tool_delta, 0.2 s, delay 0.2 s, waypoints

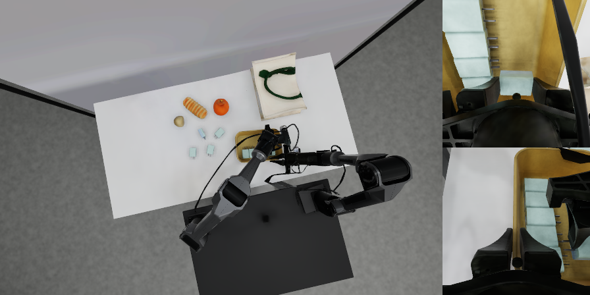R 258 832 -10, -79 61 -4, -9 -5 99, 8. L 241 839 93, 26 96 11, -10 -9 99, 47. Camera 895, -1 100 6, 100 1 0

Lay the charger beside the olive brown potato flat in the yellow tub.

R500500499500500501494 L495502496498500500493
